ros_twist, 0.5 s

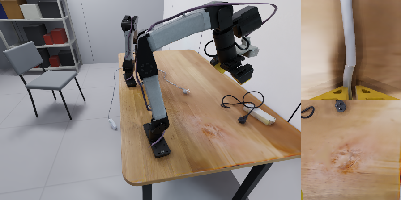R 277 -358 324, 49 -2 -87, 0 -100 2, 94. L 138 567 12, -1 0 -100, -26 -97 0, 5. Camera -176 -779 585, 25 78 -57, 95 -30 1

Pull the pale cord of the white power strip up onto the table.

right_twist: {linear: {x: 0.000, y: 0.000, z: 0.000}, angular: {x: 0.00, y: 0.00, z: 0.00}}
right_gripper: {position: 0.094}
left_twist: {linear: {x: 0.060, y: 0.005, z: 0.115}, angular: {x: 0.01, y: -0.02, z: 0.12}}
left_gripper: {position: 0.000}
